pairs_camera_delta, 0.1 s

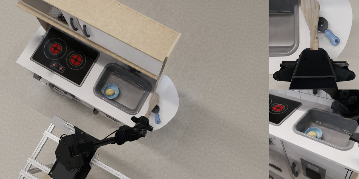R 40 134 1148, 23 -18 96, 86 50 -11, 17. Camera 1261, 0 -20 -98

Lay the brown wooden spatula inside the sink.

position x=-5 y=-4 z=+4 rotation rx=+0.4 ry=-1.8 rz=-8.9 grip=-17
